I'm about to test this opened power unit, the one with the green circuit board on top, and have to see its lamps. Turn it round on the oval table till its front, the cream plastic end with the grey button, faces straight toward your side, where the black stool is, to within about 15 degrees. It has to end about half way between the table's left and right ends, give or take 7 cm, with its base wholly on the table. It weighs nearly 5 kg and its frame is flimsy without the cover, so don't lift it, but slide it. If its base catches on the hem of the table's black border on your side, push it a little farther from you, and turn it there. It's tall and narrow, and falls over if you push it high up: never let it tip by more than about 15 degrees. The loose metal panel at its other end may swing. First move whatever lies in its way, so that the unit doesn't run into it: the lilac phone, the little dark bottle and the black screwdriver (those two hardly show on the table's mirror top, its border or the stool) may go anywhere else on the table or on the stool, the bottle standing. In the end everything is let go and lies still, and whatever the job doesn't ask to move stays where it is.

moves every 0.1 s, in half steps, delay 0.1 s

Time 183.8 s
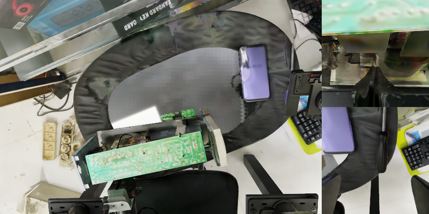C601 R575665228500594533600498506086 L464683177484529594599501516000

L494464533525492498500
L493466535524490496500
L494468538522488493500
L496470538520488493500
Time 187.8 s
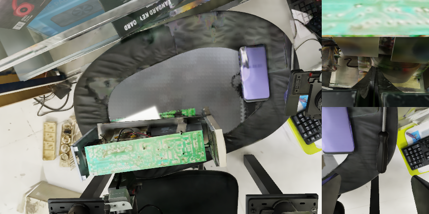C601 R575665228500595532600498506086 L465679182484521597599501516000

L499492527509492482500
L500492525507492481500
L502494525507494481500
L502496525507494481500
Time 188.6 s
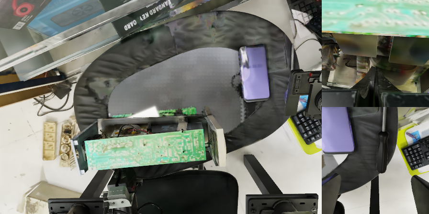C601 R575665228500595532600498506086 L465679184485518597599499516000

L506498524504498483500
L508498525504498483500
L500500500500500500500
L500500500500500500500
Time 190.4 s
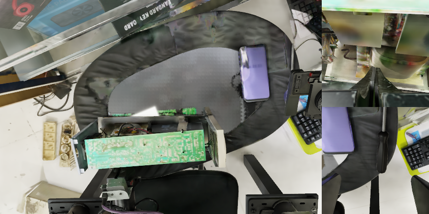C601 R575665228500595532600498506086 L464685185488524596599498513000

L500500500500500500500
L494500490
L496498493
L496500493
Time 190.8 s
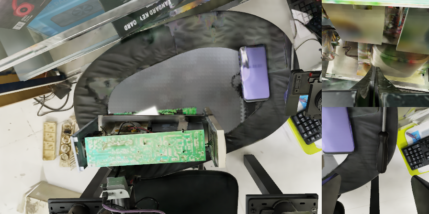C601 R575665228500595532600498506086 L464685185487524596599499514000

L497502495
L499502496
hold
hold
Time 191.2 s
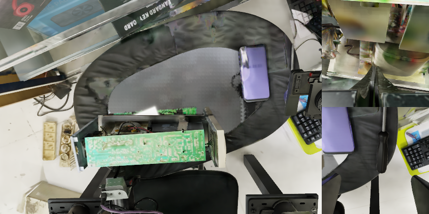C601 R575665228500595532600498506086 L463685185487524596599498514000

hold
hold
hold
hold
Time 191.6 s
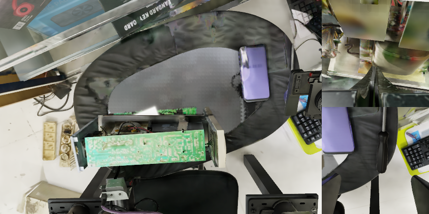C601 R575665228500595532600498506086 L463685184487524596599498514000

L498488508503498497500
L496478516503498495500
L505470538509500488500
L516466558513502481500
L527474565513512483500
L500500500500500500500
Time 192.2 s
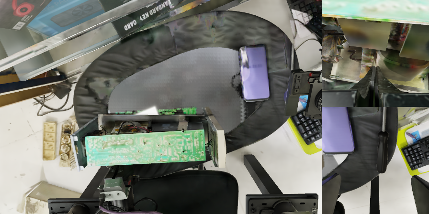C601 R575665228500595532600498506086 L463683186486522597599497515000

L500500500
L496498491
L493496494
L495496495
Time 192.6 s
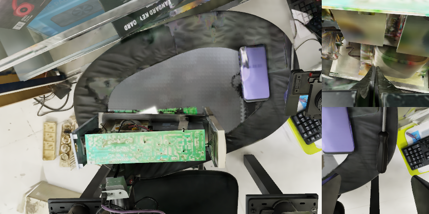C601 R575665228500595532600498506086 L463683186486522596599499515000

hold
hold
hold
hold
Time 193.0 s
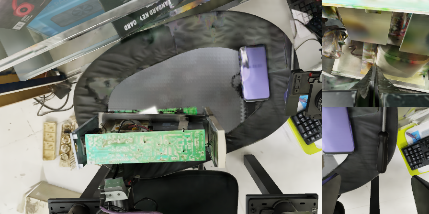C601 R575665228500595532600498506086 L463683186486522596599498515000

hold
hold
hold
hold
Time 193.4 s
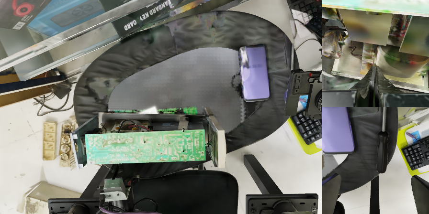C601 R575665228500595532600498506086 L463683186486522596599498515000

hold
L494508509498504500500
L488512515496508499500
L491506518500506494500
L499494518502504490500
L513484516505504487500
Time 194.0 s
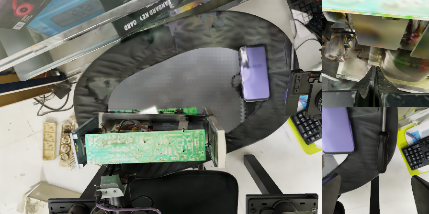C601 R575665228500595532600498506086 L460683187486523596599497515000

L511482515505502487500
L512482518506502483500
L513480522509500482500
L514480524509502480500
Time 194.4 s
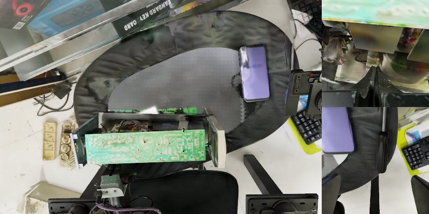C601 R575665228500595532600498506086 L461683187487522597599498514000

L516480527509502480500
L518480527509500480500
L518480527509500480500
L518480527509502480500
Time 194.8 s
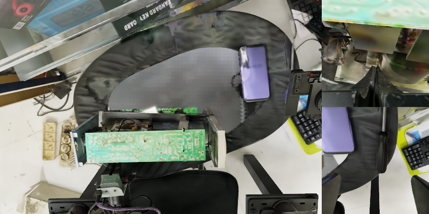C601 R575665228500595532600498506086 L461683188487522597599498513000

L520480528507502479500
L520480528508502477500
L520482528508502477500
L521482530510504478500
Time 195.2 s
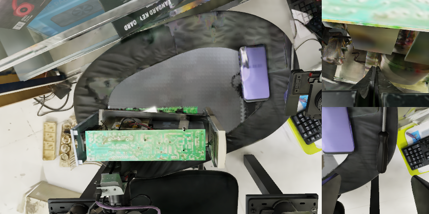C601 R575665228500595532600498506086 L461682189488521597599498513000

L521482530509504480500
L522482528509506480500
L522482528507506479500
L522482528507506479500
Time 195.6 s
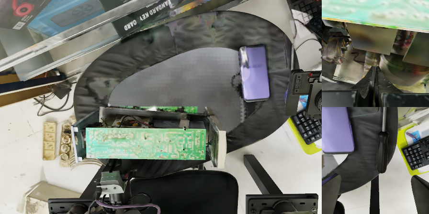C601 R575665228500595532600498506086 L462682191488520597599496513000

L522482528507506479500
L524482529509508482500
L524482529509508482500
L524482529509508482500
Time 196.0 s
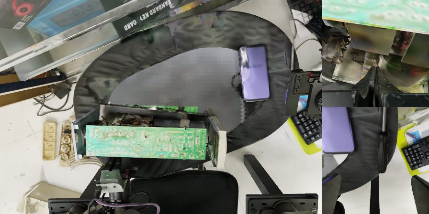C601 R575665228500595532600498506086 L462681192488519597599496513000

L524482527507510481500
L524482527507510481500
L500500500500500500500
L500500500
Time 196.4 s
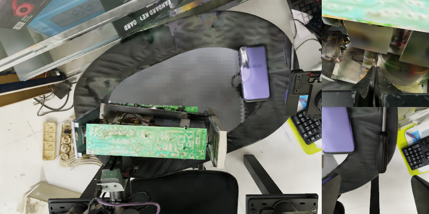C601 R575665228500595532600498506086 L462681193489519598599495512000

hold
hold
hold
hold
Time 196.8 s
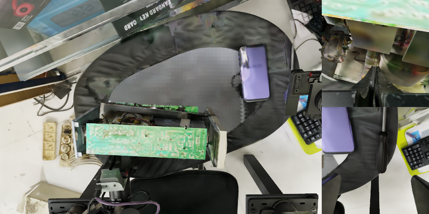C601 R575665228500595532600498506086 L462682193488519597599496513000

hold
L490514483488502507500
L478528465475504516500
L478524457471508515500
L481522454470510513500
L485526453468514512540
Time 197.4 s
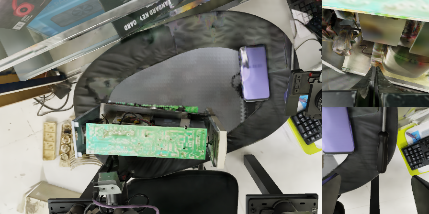C601 R575665228500595532600498506086 L460681189489525596599499512000

L488528451465516514540
L480526456463520509533
L473522460460524504505
L468516465462526496500
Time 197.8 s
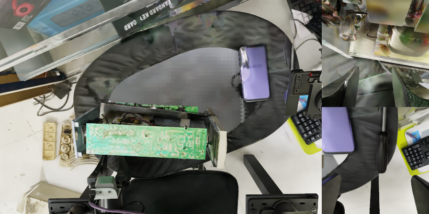C601 R575665228500595532600498506086 L458681183495536593600502504041

L464514470462528494500
L470514480470530496500
L476512490474532496500
L482510506484528496500
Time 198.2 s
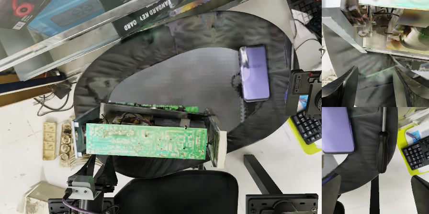C601 R575665228500595532600498506086 L450678182504545589600492500043

L485506519493524494500
L503506513497524495500
L513502522503520495500
L517498531510514494500
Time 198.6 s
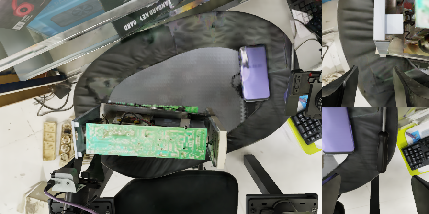C601 R575665228500595532600498506086 L443678185506549587599490499043

L515498531512510495500
L512500534514506495500
L516498535514508495500
L514496535514506495500
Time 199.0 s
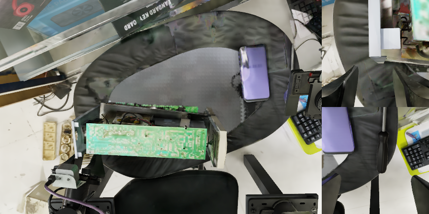C601 R575665228500595532600498506086 L444679188508547588599489497043

L512500528511506497500
L511502521509506496500
L510508519507506498500
L508512517502506499500
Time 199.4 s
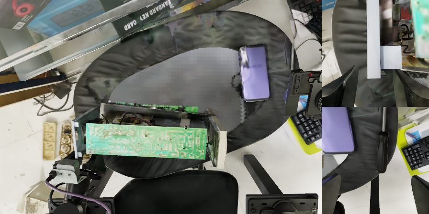C601 R575665228500595532600498506086 L444680190508546588599489497043

L509514515502506499500
L507506512504506499500
L508502510507506498500
L508498508507506498500
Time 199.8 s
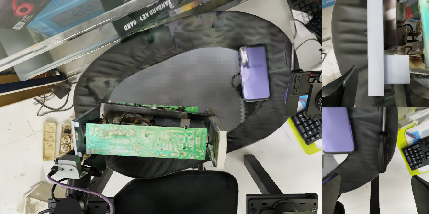C601 R575665228500595532600498506086 L444682191507547588599490497043

L509500506505506497500
L509500506505506497500
L509500506505506497500
L507500506505506497500
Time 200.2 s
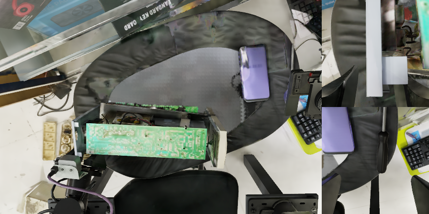C601 R575665228500595532600498506086 L444682192508547588599490497043

L505498505504504499500
L505496503
L503496503
hold
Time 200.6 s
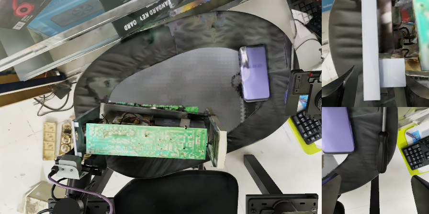C601 R575665228500595532600498506086 L444681192509545589599489495043

hold
L500504498
L500504498
hold
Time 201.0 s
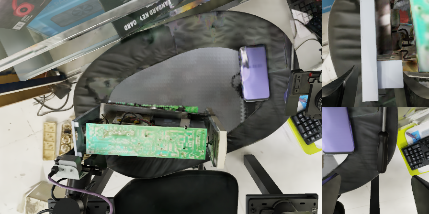C601 R575665228500595532600498506086 L444681193510544589599489495043

hold
hold
hold
L498500500498500500460
L498500500498500500460
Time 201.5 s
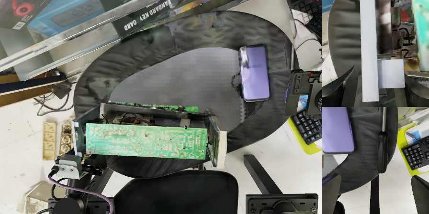C601 R575665228500595532600498506086 L444682192510545589599489495034

L500500500500500500475
L492502498499498504491
L492502498499498504491
L492502498499498504491
L492504498
L492504498
L494504499
L494504499
L494504499
L494502499
L494502499
L494504499
L494504499
L494504499
L494502499
L494502499
L494504499
L498474514511494499491
L502444532522492493491
L507426539530492489491
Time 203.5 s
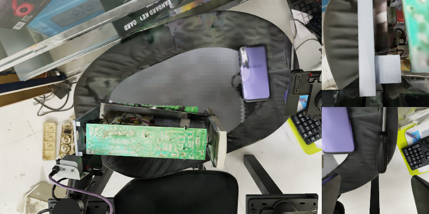C601 R575665228500595532600498506086 L446681192512544589599488493010

L511410546536494487491
L513408555538500487491
L517406562540506488491
L517406570543510486491
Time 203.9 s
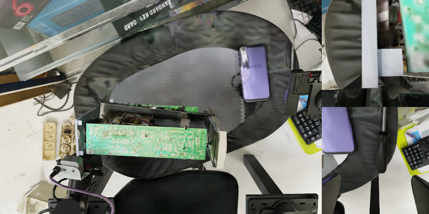C601 R575665228500595532600498506086 L446681193512543589599489492010

L519406573543512486491
L500500500500500500491
L500500500
L498502493
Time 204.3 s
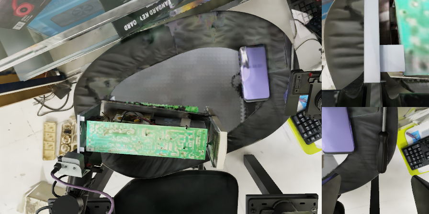C601 R575665228500595532600498506086 L446681195513542590599491489010

L497504495
L499504496
L500490502501498496491
L501476511505496495491
L502464517510496492491
L504450524517494490491
L504444526519494490491
L505438530521494489491
L504434532524494488491
L506428534524494488491
L507424537526496486491
L508420541528498487491
L511418546530500487491
L512418549530502487491
L513414555535504486491
L514412559536506487491
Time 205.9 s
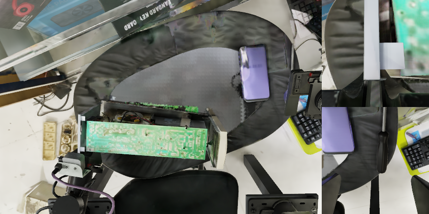C601 R575665228500595532600498506086 L446681195513543589599493489010

L515410564539506485491
L517410564539508485491
L500500500500500500491
L500500500
